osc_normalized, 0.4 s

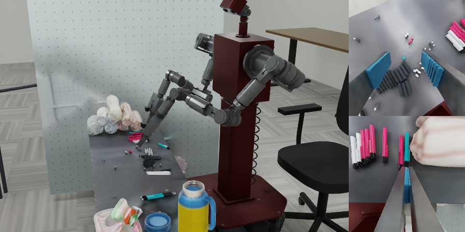R 381 -319 53, 42 -3 -91, -9 -100 -1, 0. L 493 -27 84, 43 -32 -84, -57 -82 2, 52. Camera 945 1682 855, -32 -88 -34, -94 34 0

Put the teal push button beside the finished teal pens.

[-0.003, 0.010, -0.009, -0.002, 0.010, -0.003, 1.00, 0.064, -0.028, -0.141, 0.011, 0.001, 0.011, -0.37]
